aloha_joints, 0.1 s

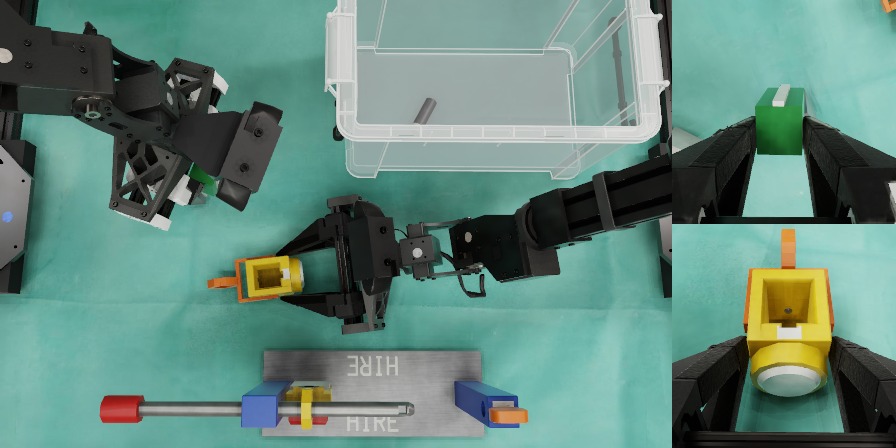R joints 7 35 32 1 -46 0, -69 57 30, -11 93 -34, 99 12 0, 42. L joints 8 -6 34 -5 53 30, 31 148 117, -5 -15 -99, -94 34 0, 23. Camera -132 2 687, 19 1 -98, 1 -100 -1
[0.146, -0.101, 0.592, -0.091, 0.932, 0.531, 0.36, 0.127, 0.613, 0.562, 0.016, -0.805, -0.007, 0.65]

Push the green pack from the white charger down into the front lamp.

[-0.089, -0.071, 0.517, 0.060, 0.872, -0.024, 0.19, 0.127, 0.613, 0.562, 0.016, -0.805, -0.007, 0.47]
